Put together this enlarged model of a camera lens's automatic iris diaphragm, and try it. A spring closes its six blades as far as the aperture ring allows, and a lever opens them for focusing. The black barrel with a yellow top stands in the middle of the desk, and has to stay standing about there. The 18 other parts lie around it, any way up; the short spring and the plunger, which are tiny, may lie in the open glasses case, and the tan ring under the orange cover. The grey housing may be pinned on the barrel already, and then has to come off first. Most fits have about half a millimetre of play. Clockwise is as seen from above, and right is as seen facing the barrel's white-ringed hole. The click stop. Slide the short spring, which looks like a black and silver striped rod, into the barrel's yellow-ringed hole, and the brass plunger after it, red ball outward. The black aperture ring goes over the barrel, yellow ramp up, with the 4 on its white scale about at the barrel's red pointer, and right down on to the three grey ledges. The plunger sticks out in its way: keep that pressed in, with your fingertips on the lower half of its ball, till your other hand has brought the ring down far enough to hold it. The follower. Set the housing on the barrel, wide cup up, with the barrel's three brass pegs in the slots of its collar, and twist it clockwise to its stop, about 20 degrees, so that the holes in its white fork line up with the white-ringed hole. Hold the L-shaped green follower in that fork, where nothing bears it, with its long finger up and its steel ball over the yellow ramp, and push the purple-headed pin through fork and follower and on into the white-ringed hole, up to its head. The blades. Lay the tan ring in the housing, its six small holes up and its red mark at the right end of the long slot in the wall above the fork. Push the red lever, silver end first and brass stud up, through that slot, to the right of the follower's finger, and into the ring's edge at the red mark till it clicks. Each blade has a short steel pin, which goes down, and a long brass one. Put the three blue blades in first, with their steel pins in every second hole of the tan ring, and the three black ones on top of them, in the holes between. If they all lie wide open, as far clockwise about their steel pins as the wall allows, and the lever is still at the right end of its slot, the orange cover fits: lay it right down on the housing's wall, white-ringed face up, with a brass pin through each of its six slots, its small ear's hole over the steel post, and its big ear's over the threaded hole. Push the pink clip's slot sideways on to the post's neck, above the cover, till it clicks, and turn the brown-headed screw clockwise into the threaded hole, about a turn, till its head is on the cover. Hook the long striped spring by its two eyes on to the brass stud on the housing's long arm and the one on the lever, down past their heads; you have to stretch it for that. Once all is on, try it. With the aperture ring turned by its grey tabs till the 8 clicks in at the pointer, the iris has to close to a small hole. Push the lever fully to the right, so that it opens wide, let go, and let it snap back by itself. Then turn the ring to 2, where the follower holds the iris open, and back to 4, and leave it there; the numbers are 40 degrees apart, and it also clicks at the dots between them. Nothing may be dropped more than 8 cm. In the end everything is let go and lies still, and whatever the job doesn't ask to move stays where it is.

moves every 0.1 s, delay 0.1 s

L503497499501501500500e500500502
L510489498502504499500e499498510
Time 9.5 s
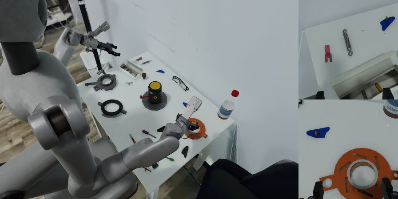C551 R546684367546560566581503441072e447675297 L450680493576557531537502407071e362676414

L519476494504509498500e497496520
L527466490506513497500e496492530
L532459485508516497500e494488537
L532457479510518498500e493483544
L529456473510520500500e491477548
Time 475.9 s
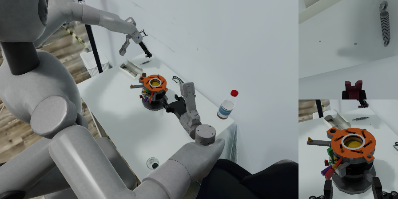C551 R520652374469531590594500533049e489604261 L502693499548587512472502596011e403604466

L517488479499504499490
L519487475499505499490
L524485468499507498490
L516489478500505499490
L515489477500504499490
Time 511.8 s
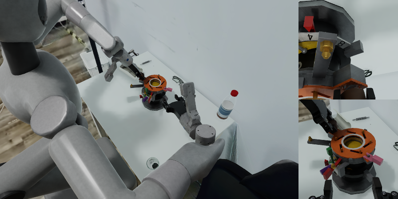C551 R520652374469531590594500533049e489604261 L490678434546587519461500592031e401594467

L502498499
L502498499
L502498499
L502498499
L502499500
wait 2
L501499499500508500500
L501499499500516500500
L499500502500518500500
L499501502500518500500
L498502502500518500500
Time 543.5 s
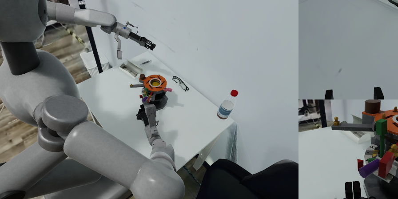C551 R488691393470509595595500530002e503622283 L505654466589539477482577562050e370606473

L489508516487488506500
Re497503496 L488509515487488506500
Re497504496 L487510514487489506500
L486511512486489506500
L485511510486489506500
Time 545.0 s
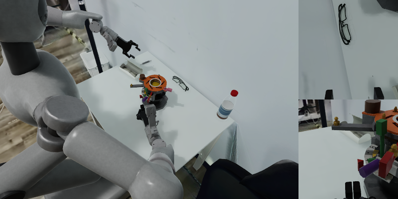C551 R488691393470509595595500530002e502623282 L479672475580558483440573469050e354609471

L483504490483494505500
L484502489483495505500
L485500488483496504500
L485498486483496504500
Re497503496 L485496484482496504500
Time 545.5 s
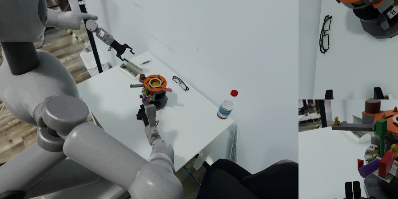C551 R488691393470509595595500530002e502623282 L471674468576558471438553442050e348609470

Re497503496 L487494484482496503500
L487493485482497502500
L488490484482497501500
L488487485482497501500
L489486485483498501500
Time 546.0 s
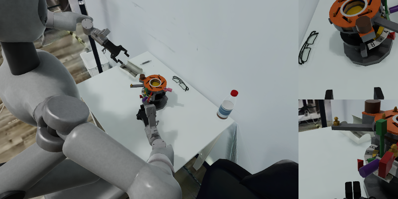C551 R488691393470509595595500530002e501623281 L464669459576548457441526424050e343609468

L491488488486498500500
L493490490489499500500
L495491493491500500500
L497492495493500499500
L497494497495499499500
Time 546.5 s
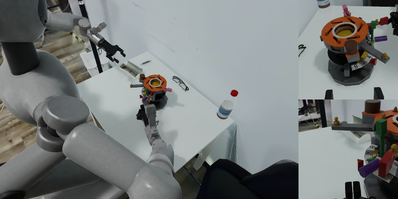C551 R488691393470509595595500530002e501623281 L460663454577538449442508419050e340608466

L497495497496499500500
L497495496496500500500
L497495496495500499500
L498495497495500499500
L498497497497500500500
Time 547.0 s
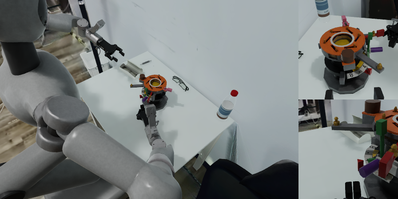C551 R488691393470509595595500530002e501624281 L459660452579532447444502417050e338608465

L498500499
hold
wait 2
R497501507
R495502513
R495501512
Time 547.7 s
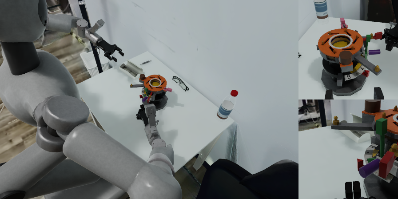C551 R488692395470509595595499530002e501624282 L459660452579531447444500417050e338608465

R496501510
R498501509
R498501509
R498501508
R499501505
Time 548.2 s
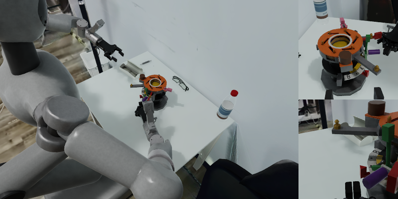C551 R486692399470509595595500530002e502626285 L459660451579531446444500417050e338608465

R502500505
R504500506
R504500506
R504500506500500501505
R503499504
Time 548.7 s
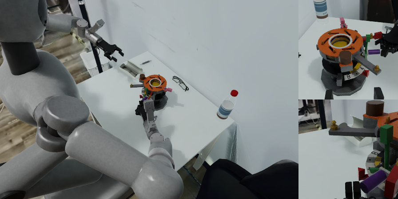C551 R487692401470509595595500530002e503626286 L459660451579531446444500417050e338608465

R501499502
R501499502
R501499502
R501499502
R501499502
R501499502
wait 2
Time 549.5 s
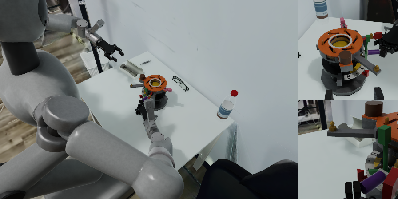C551 R487692402470509595595501530002e503627287 L459660451579531446444500417050e338608465

hold
R499500495 L506509511500494504460
R497499490 L512518522500489509460
R496500490 L510513515500492506469
R501500480 L510513514500492506488
R504499468 L513519520500489509500
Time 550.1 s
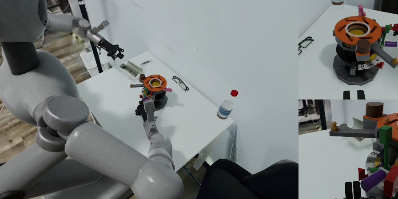C551 R487691399470508595595500530002e502625284 L462665459581538457455496411006e340609466

R505501473 L510514515500492506500
R499494475497505504540 L509512513500493505500
R493485471496508507540 L510516517500490507500
R495485470496508507536 L510515516500491507500
R506479481496507505517 L510514515500492507500
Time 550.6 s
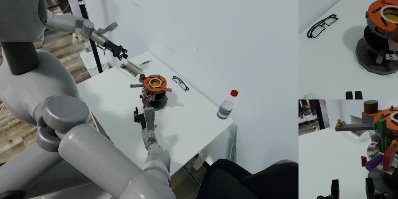C551 R487687386476510597597507523038e497618273 L467673468582549471472491404003e343609468

R515473489495506504507 L510515516500492506500
R519467492496505502500 L511515516501492506500
R513477495498503501500 L507511510500494505500
R514477497498502500500 L507510508500494505500
R517473498496501501500 L509513514500492506500
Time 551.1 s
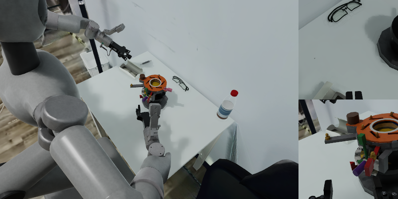C551 R493676381484517597598514514049e489609262 L472680476580558483487489401003e349610470

R522467498497501500500 L511513515500492506500
R514477498 L507508511501495504500
R514478498499500499500 L508508511501495504500
R516474498497499500500 L510511515500492506500
R521467499498500499500 L512512516500491506500
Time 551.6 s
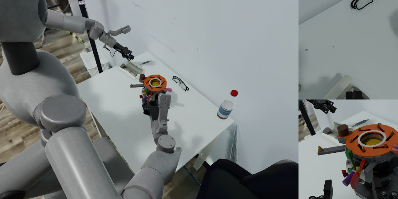C551 R502664380484522596598517513049e484605257 L475687483575566494502489401003e355612471

R514477499 L509506511501495503500
R513478498499498498500 L509507510501495504500
R517475496497496498500 L510512515500492506500
R523468496498497497500 L513512515500491506500e520510501
R516479498 L509508511501494504500e513509500
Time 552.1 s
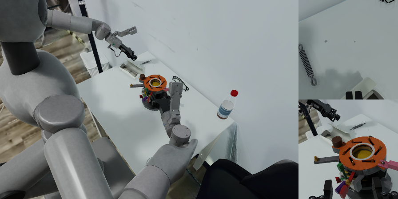C551 R510651379481526595598515516049e482604255 L479693491568574504517490402003e363613472

R518482495500495495500 L511511512500493504500
R522482490499489492500 L513517521500489508500
R520484494499492493500 L512511515500492506500
R510508496500495495500 L512509512500493504500
R503525494501494495500 L510512516501492506500
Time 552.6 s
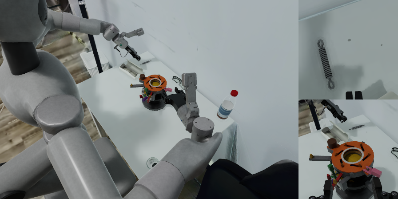C551 R519643376473529592596506526049e485605257 L484700499558580514532493406003e374617472

R502532492499494496500 L511511512501493505500
R501525494499496497500 L509507510500494503500
R500514497 L507507509500495504500
R498507498 L508506509500495504500
R498503499 L508505507500496503500
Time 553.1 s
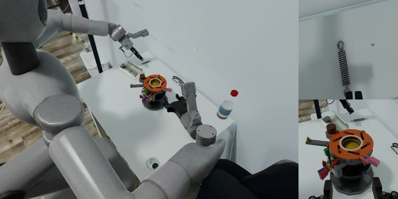C551 R521652374470531590595499532049e488606260 L487705506548585521544497410003e384620471

R497503498 L506504506500497502500
R497503498 L505503504500497501500
R498503499 L505503503500497501500
R498503499 L505503503500498502500
R498503498 L505502503500498502500
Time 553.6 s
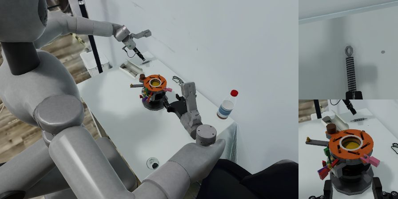C551 R521652374469531590595499532049e488606260 L489708509543587523549499413003e390621469

R498503498 L505502504500498501500
R498503499 L504501502
R498503499 L502500499
R498503499 L502499498
R498503499 L502499498
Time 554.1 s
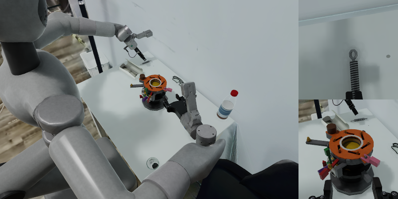C551 R521652374469531590595499532049e488606260 L490709510541588524551500414003e393622468

R498503499 L502499499
R498502499 L502499499
R498501499 L502499499
L502499498
L502499498
L502499499
L502499499
L502499499
L501499499
L501499499
L507505500
L512512501
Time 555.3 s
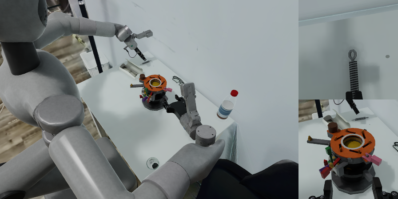C551 R520652374469531590595500533049e488606260 L490709510542588524551500414003e394623468

L513516501
L511518502501499501500
L506513502
L502510499
L499506501
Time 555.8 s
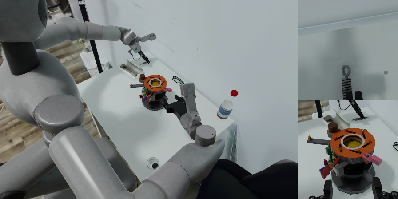C551 R520652374469531590595500533049e488606260 L496715511542587525552500414003e403626463

L500506499
L500504498
L500502497
L501501497
L501501498
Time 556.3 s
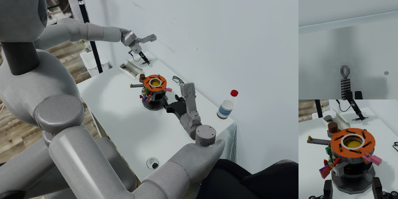C551 R520652374469531590595500533049e488606260 L496717510542587525552500414003e404627462

L501501497
L501501496
L502499496
L502497498
L497491497500500500510
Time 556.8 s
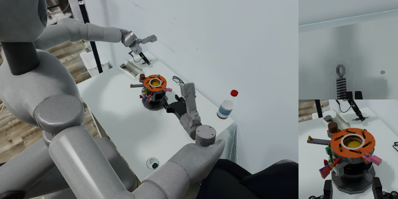C551 R520652374469531590595500533049e488606260 L497717509541588525552500414003e403627463

L492486496500500499510
L485485495500500499507
L482487493
L483488493
L491492497
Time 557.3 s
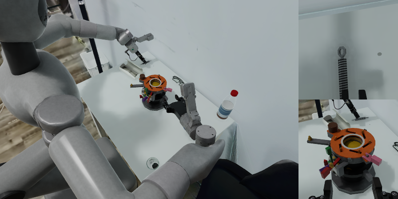C551 R520652374469531590595500533049e488606260 L490712506541588525551500414012e393624468

L493495498501500498519
L492495496501500498519
L490497496500500500512
L493497497
L494497497
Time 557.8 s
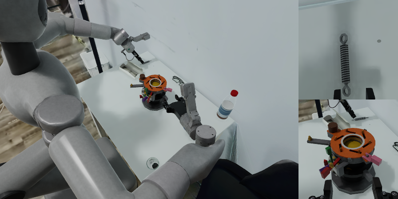C551 R520652374469531590595500533049e488606260 L486710504542587525551500414030e386623470

L494497498
L495498498
L495498498
L496498498
L498498500
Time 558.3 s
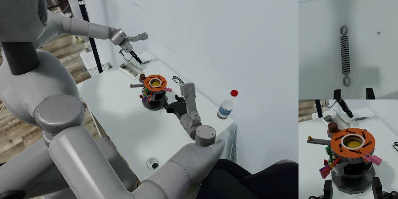C551 R520652374469531590595500533049e488606260 L483709503542587525551500414030e383622471

hold
hold
hold
L507502504500500499476
L514505509500500500476
L517507510500500500486
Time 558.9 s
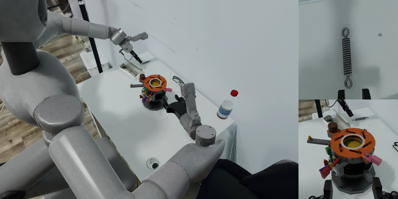C551 R520652374469531590595500533049e488606260 L484709504543587525551500414013e384622470

L516507509
L514509510500500501500
L514509509
L508505506
L506505505
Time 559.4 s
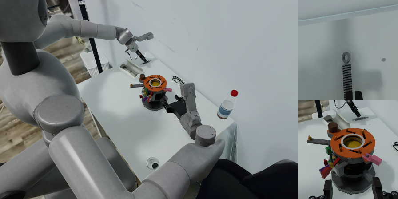C551 R520652374469531590595500533049e488606260 L492712509543587525551499414003e396625467

L507506506
L507506504500500502500
L504505503
L502505502
L500507501
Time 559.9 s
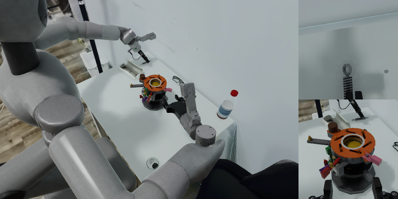C551 R520652374469531590595500533049e488606260 L496714511542587525552499414003e402626464

L499508500
L499507499
L499505500
L499505500
L498506500
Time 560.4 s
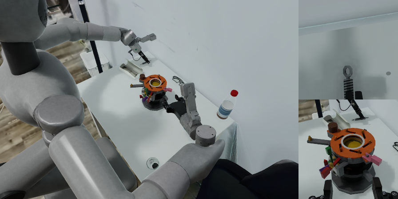C551 R520652374469531590594500533049e488606260 L496716511542587525552499414003e403627463

L498505499
L499503499
L499502500
L499502500
L499502500
L499502499
L499502499
L499502499
L498502500
L498502500
L499502499
L499502500
L499502500
L499502499
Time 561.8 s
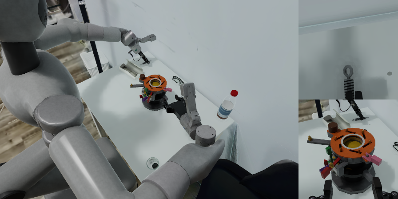C551 R520652374469531590594500533049e488606260 L496717511542587525552499414003e404627462

L499502497
L500502497
L500502497
L500502497
L501501496
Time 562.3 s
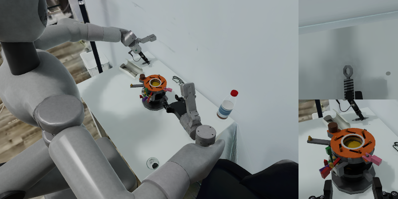C551 R520652374469531590594500533049e488606260 L496717511542587525552500414003e404627462

L501501496
L501501495
L502501495
L502501496
L501502497
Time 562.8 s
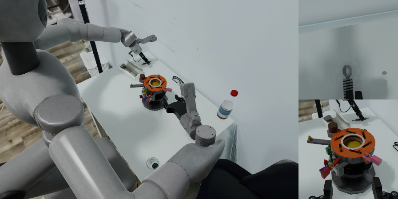C551 R520652374469531590594500533049e488606260 L497717510542587525552500414003e404627462

L500502498
L500501498
L500501498
L500501498
L500501498
L500501499
L499501499
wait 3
